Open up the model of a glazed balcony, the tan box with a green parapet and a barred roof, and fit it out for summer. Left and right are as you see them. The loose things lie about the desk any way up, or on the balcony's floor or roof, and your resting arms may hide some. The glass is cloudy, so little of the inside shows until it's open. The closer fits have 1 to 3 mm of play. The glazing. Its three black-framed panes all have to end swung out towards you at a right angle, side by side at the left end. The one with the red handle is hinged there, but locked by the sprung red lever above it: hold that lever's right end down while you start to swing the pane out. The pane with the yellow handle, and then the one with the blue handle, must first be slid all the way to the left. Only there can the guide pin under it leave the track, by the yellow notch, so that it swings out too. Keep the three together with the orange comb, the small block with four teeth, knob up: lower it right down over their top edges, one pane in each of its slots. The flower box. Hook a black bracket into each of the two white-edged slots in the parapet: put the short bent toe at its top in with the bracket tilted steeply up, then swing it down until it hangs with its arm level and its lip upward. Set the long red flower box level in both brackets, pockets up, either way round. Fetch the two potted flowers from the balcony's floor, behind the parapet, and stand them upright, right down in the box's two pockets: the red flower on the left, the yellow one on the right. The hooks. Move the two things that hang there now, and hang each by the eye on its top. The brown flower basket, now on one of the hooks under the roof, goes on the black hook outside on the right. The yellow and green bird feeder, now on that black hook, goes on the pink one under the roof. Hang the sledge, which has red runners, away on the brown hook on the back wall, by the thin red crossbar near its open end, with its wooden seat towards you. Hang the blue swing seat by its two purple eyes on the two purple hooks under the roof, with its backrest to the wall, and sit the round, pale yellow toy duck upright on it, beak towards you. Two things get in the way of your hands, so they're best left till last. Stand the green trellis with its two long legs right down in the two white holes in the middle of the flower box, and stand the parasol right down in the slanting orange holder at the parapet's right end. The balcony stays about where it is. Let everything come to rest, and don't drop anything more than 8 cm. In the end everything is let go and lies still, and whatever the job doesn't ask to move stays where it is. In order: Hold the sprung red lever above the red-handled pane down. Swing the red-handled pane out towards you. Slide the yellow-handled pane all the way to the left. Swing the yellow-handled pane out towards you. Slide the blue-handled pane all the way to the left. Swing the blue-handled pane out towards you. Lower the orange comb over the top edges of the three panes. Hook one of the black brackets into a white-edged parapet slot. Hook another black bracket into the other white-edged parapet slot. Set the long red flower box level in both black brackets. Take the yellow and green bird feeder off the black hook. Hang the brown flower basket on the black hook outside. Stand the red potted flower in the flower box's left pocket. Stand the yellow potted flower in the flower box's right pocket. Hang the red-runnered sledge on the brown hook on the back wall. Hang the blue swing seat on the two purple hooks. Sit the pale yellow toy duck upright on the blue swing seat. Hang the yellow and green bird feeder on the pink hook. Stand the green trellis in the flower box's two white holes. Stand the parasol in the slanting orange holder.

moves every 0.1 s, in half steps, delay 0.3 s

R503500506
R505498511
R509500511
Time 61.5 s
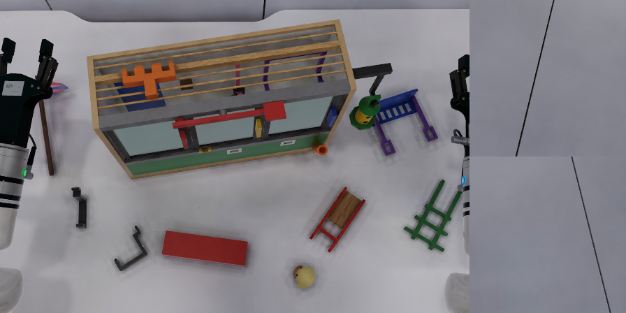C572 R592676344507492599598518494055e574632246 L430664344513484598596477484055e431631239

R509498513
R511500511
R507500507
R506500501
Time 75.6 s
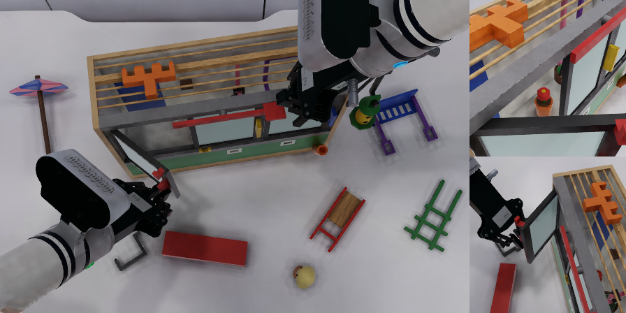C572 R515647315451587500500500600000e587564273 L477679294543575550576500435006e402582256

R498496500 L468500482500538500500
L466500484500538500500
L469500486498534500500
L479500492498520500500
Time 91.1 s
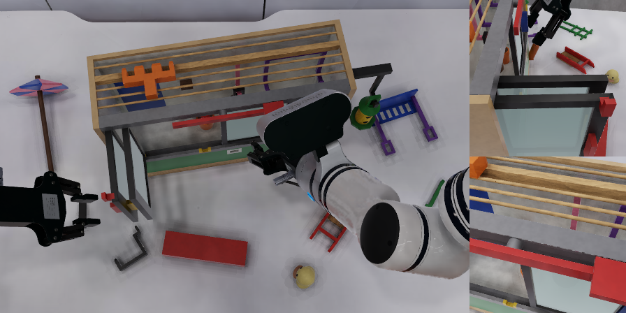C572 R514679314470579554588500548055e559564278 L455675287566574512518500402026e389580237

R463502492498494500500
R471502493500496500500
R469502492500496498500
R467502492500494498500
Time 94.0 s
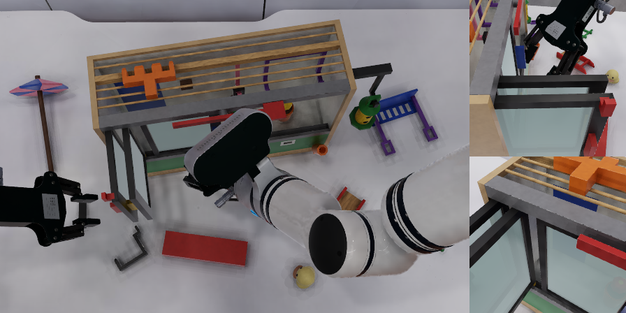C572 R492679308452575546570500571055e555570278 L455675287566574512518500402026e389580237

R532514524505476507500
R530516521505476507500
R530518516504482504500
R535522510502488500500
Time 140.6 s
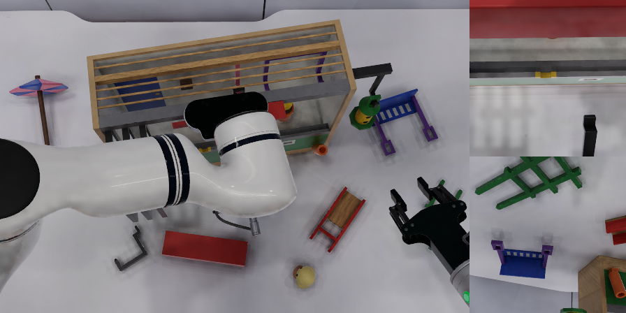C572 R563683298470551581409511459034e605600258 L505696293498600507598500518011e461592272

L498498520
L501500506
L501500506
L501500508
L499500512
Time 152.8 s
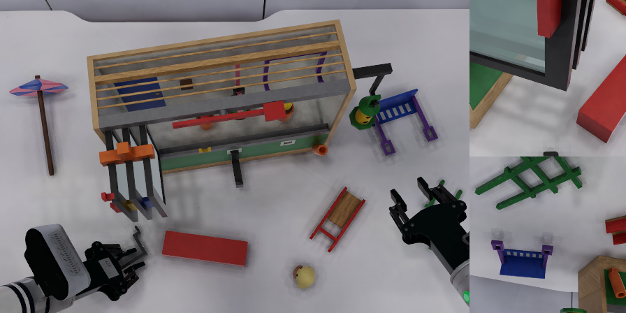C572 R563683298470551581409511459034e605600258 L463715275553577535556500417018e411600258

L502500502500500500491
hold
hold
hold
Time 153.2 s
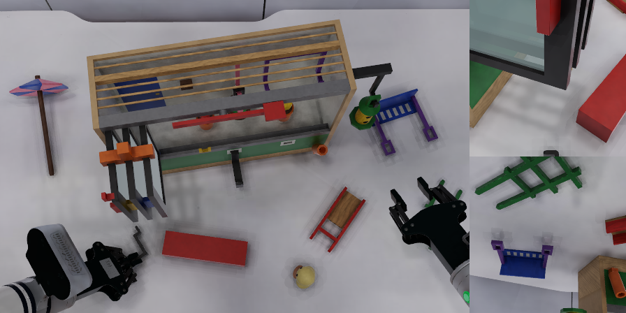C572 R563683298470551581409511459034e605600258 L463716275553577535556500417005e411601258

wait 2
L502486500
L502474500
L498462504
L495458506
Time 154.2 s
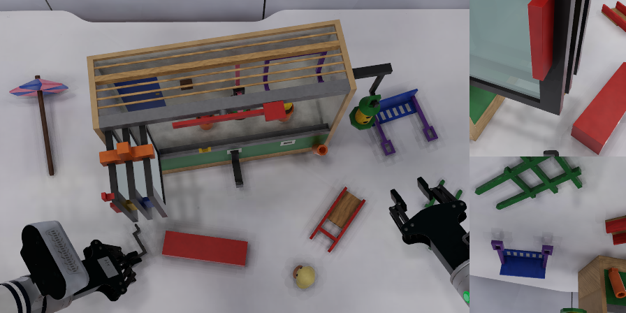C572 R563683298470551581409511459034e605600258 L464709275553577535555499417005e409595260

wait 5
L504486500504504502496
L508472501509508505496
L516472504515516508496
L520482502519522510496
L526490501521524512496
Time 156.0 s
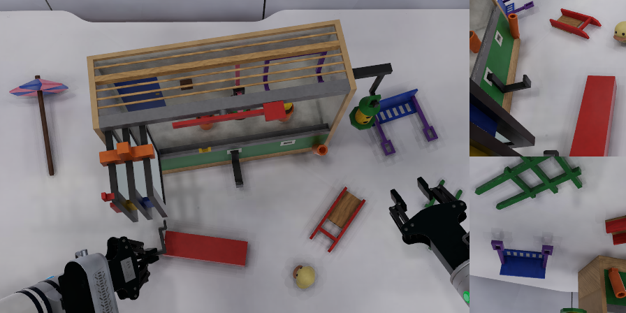C572 R563683298470551581409511459034e605600258 L472703276552575541518538409004e417594265

L530498505523526515496
L530498505523526515496
L529500507523526515496
L531498508521526514496
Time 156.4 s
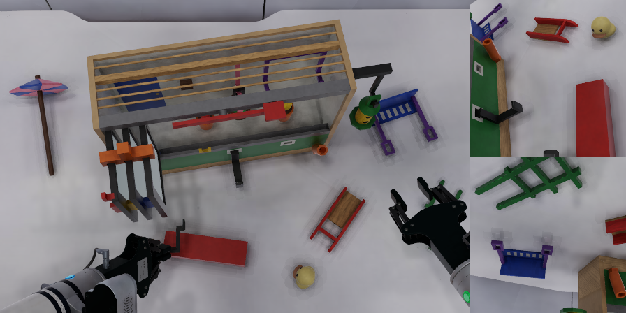C572 R563683298470551581409511459034e605600258 L477703278551574544495553416004e423597267

L529498509523526515496
L529498511523526515496
L529500509522526517496
L529498511522526517496
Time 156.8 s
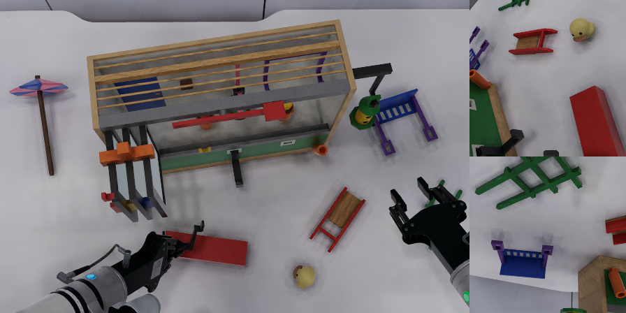C572 R563683298470551581409511459034e605600258 L482702279551572546474564428004e431598269

L529498509522524517496
L529498511524524517496
L529498509522526517496
L529498511522526517496
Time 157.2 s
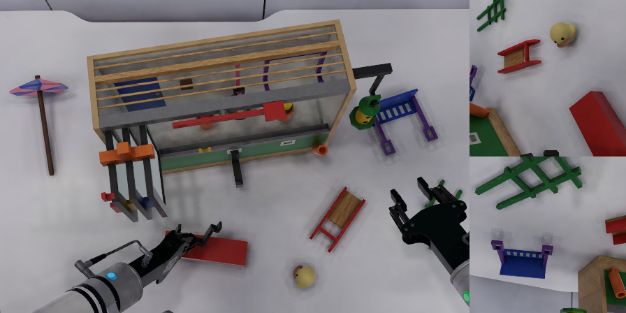C572 R563683298470551581409511459034e605600258 L487702282551571549454570446004e438599270

L529496513522526517496
L529498511522526517496
L529498511524524519496
L529500509524524519496
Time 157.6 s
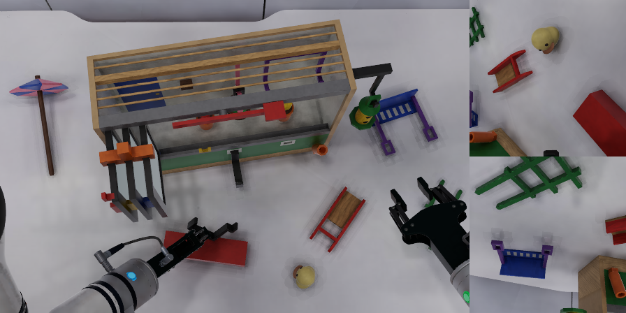C572 R563683298470551581409511459034e605600258 L492702284551569551437570468004e447600271

L529500507522524519496
L529500511522524519496
L529498511522526519496e521500496
L529500511522526519496e515502496
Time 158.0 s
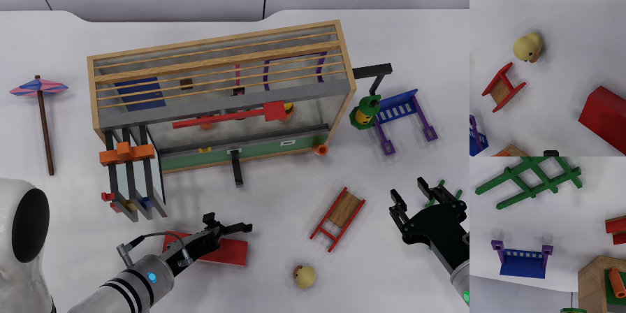C572 R563683298470551581409511459034e605600258 L496702286550568554423564491004e455601270

L527502513522522519496
L527504511522522519496
L531504508522524519496
L529508509522524521496e511510493
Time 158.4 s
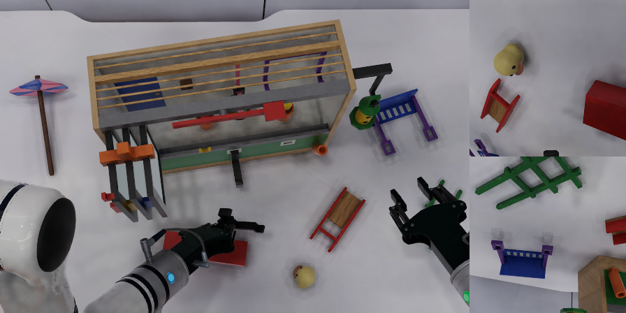C572 R563683298470551581409511459034e605600258 L501702289550566556416551515004e460601269

L529510509522524521496e501512494
L521520510518518516496
L517526506515514514496
L512522497507508509496
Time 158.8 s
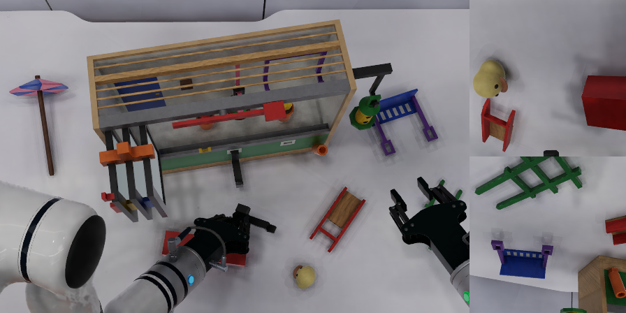C572 R563683298470551581409511459034e605600258 L506703291550564558414534538004e466603267

L509520495e470522497
L504520498e456524501
L496520502
L498516502500500500496
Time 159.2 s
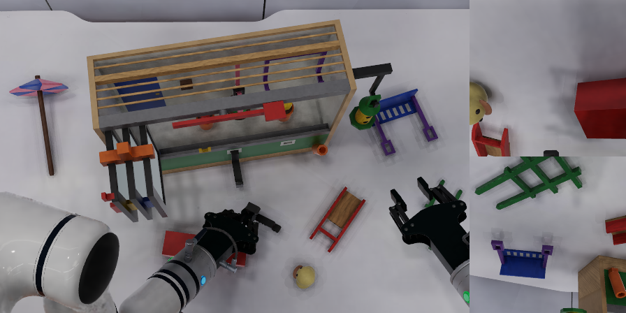C572 R563683298470551581409511459034e605600258 L509707293550563559415522548004e467606264

L502514498
L502514496e468520494
L502514496e462522494
L496512502
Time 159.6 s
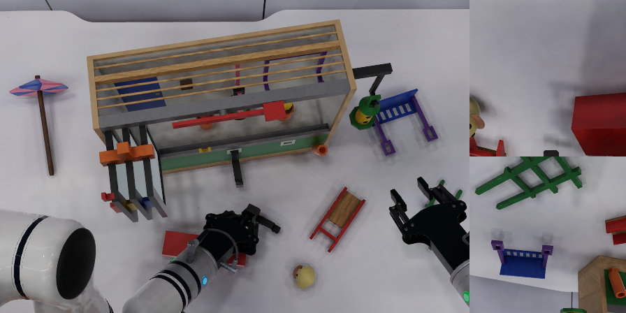C572 R563683298470551581409511459034e605600258 L509710293550563560415522548004e461609264

L498506502
hold
hold
hold
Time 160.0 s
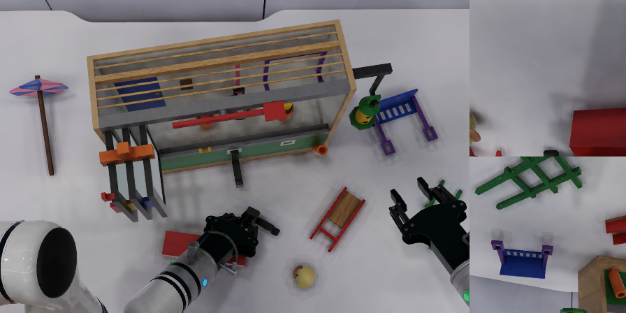C572 R563683298470551581409511459034e605600258 L509713293550563559415522548004e457612263

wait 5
R488502501494498497500 L500500500500500500514
R474504501489496495500 L500500500500500500514
R455502509480492496500 L500500500500500500512
R446504514474488497500 Le474508499
R435506519472486497500 L498496498e468508500
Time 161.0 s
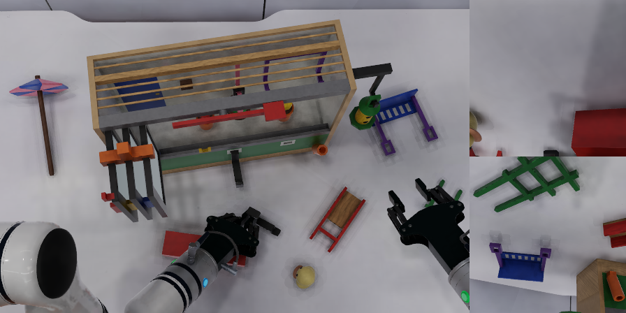C572 R561684297470554579410511458034e604598260 L509713293550563559415522548010e457612263

R432510518470484497500 L486494496
R426514512470484495500 L489488491
R428514510473484491500 L489484489
R449510504483488492500 L493488493e474502501
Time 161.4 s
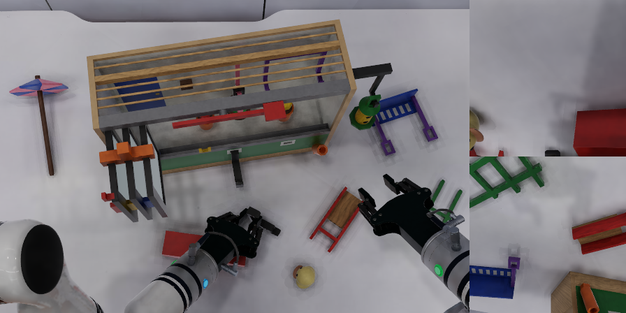C572 R550686299466568564414504450034e596587269 L509712292550563559415522548017e454613263

R448510500485486490500 L481484490e462502500
R438518493480486484500 L466480482502500498500
R444510498485488488500 L469486488
R448506494487486488500e435472507 L459484487
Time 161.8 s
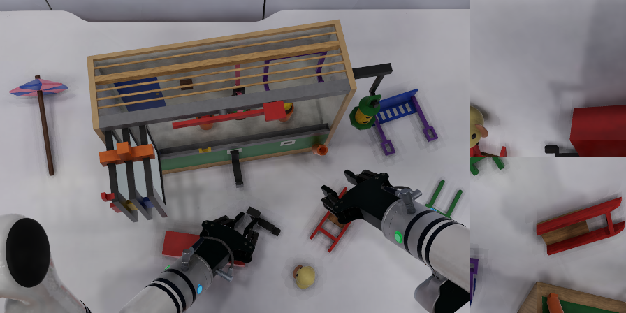C572 R539689300465580549418499442034e584575276 L507710290550563559415522548017e450612264

R453512491485484486500e423470501 L446476482502502496500
R446506494487486488500 L443480484
R453506493489484487500 L441478485504500498500
R455504491488482485500 L438474481504500496500
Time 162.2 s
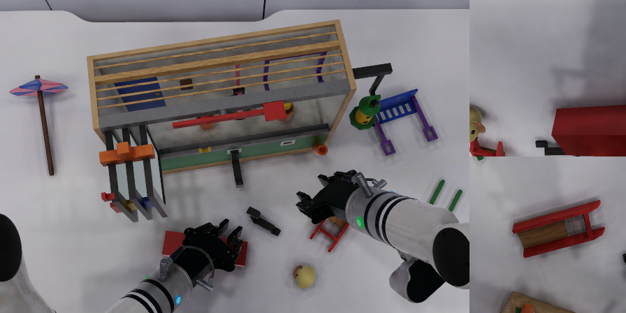C572 R529692299469588536423500436034e569569278 L500706286551562559416523549017e444612264

R453504491488482485500 L432476480
R453502491490482485500 L434474482502500496500
R457502489490482485500 L433474484504502496500
R459500489489482487500 L429474486
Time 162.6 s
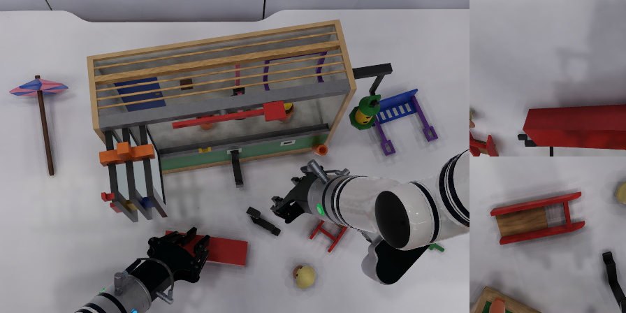C572 R520693298475594525431500428034e553564277 L488702282553560560417524550017e435611264

R475500493493488491500 L457482493
R479500494493488491500 L458480501502500498500
R477502493491486489500 L447474504505502494500
R468500494491484489500 L427472508506502497500
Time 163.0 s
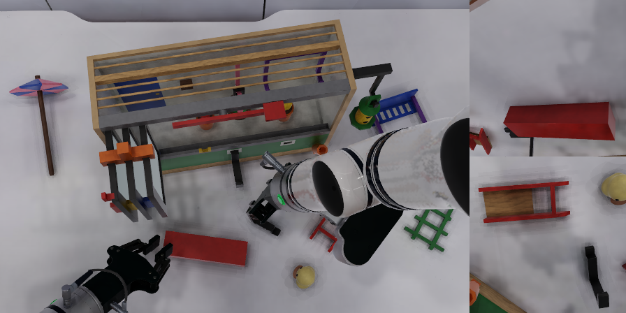C572 R512693296481597516439501421034e540562273 L475698279555558560418525551017e426609262

R479508492493486491500 L433470523506502499500
R487512490495490493500 L440470535506502499500
R493516489495492493500 L443468546506502499500
R499512494496494496500 L449472545506502499500
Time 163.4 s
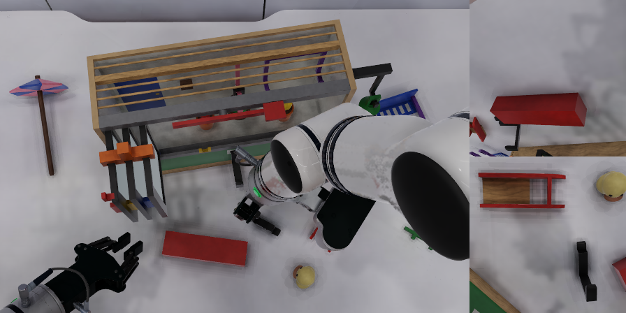C572 R507693296487599509447500415034e534564270 L464693279557555561419527552017e419605261

R500506496 L459476542506504501500
L468480535506504501500
L475484529
L482488520
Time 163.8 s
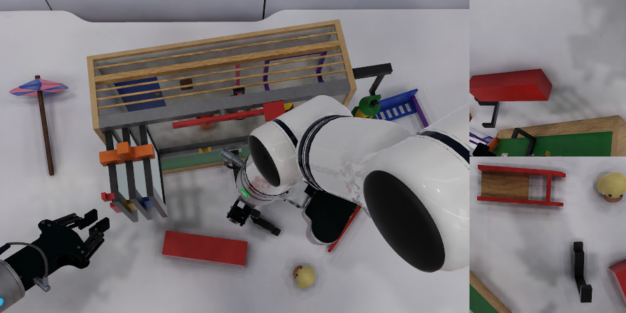C572 R506695294490599506451500413034e532566269 L454688287559553561420528553017e415599262

L486490515502502500500
L487492513
L487494513
L489494511504502500500
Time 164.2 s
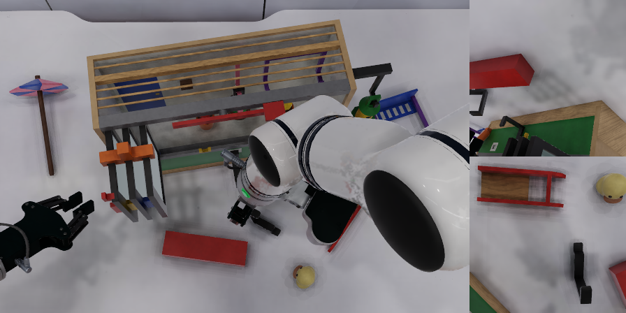C572 R506695294490599506451500413034e532566270 L449685292560551562420528554017e414596262

L491494511
L489494509
L491496507
L495496506
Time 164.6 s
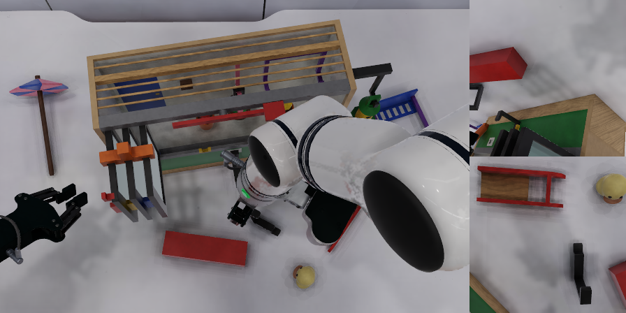C572 R506695294490599505451500413034e532567270 L447684295560551562421528554017e413595262

hold
hold
hold
hold
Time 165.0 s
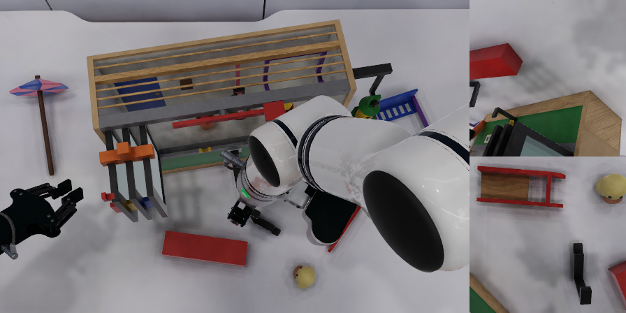C572 R506695294490599505451500413034e532567270 L446683296560550562421528555017e413595262

hold
hold
hold
hold
R502504500
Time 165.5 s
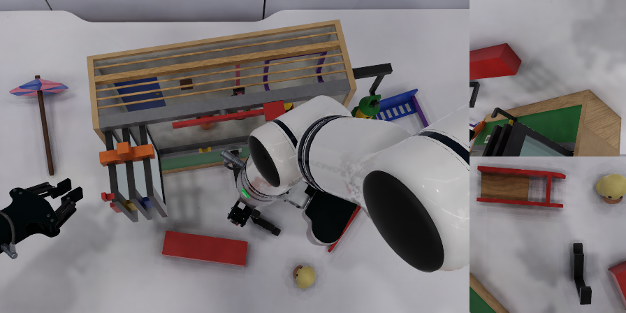C572 R506695294490599505451500413034e532567270 L446683296561550562421527555017e412595262

R502506498
R506514497502500500505
R511522495502502500505
R515532488500502500505
R517536488
R513530489
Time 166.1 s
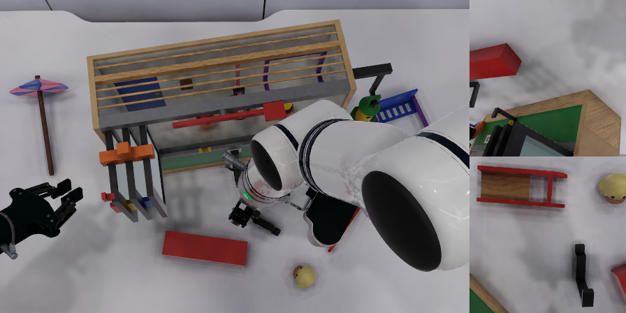C572 R507697294490599506451500413037e532568270 L446683296560550562421527555017e412595262

R507522495
R500518500
R498516502
R498516500
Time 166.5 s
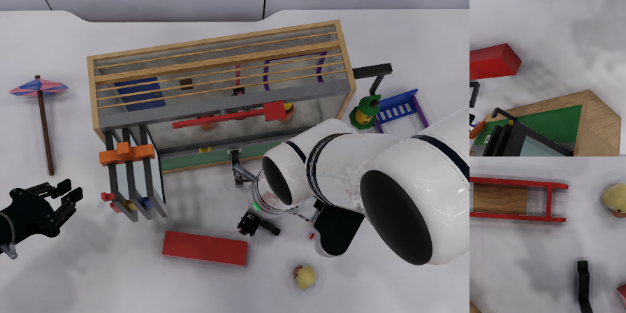C572 R509703292490599506450500413040e533572271 L446683296560550562421527555017e412595262

R498516500
R500516500
R500514500
R500508498
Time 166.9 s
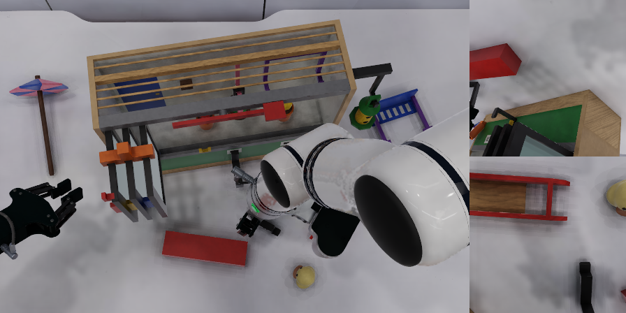C572 R509706292490599506450500413040e532575271 L446683296560550562421527555017e412595262

hold
R500502500500500500460
R500500500500500500460
R502500500500500500473
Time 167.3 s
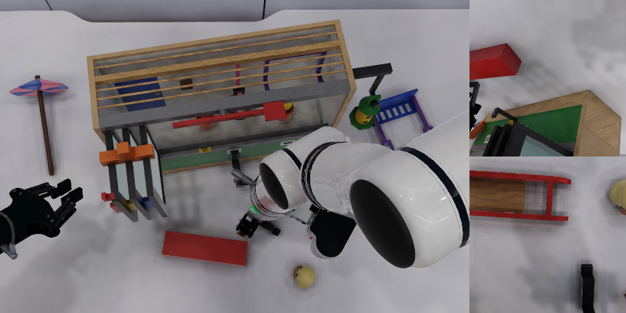C572 R509708292490599506450500413040e532577271 L446683296560550562421527555017e412595262

R500500500500500500490
R500500500500500500489
R500500500500500500489
hold
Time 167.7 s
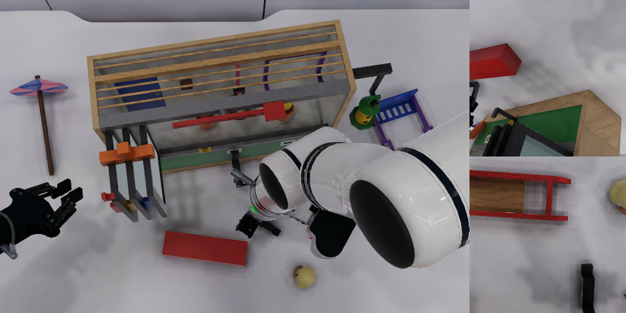C572 R509708292490599506450500413011e532577271 L446683296560550562421527555017e412595262

hold
R500488500
R500474500
R498460504
R497454508
R497470508
R495488506
hold
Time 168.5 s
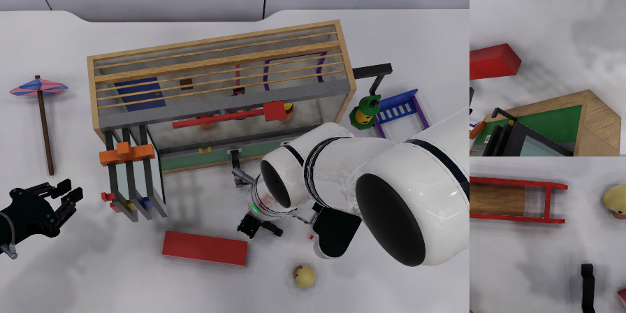C572 R509703292490599506451500413012e532573271 L446683296560550562421527555017e412595262

hold
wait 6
R502490500498508502490
R504482500498516502490
R508482503500526502490
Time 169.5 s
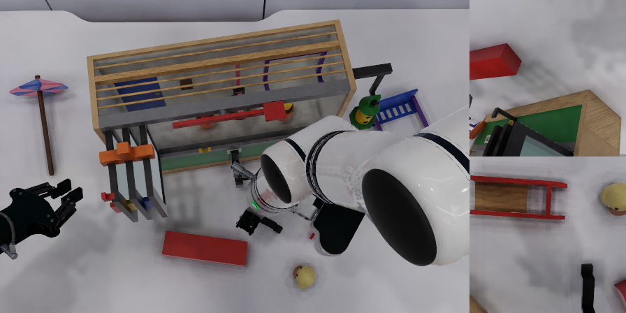C572 R509701292490599506450500413012e533570270 L446683296560550562421527555017e412595262

R510486503500534502490
R512490501500538504490
R510492503500538504490
R512494501498538504490
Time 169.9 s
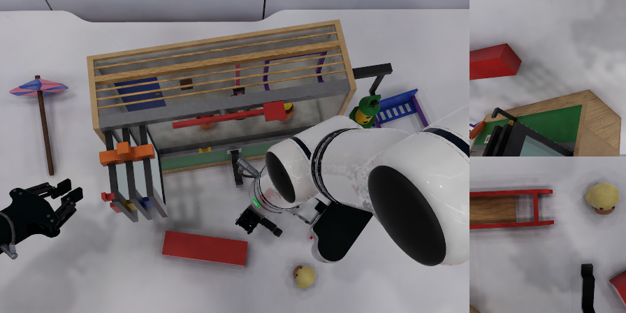C572 R510698292489599506438498421012e533567270 L446683296560550562421527555017e412595262

R510494503500538504490
R512496503500538504490
R510498503500538504490
R510498503498540504490
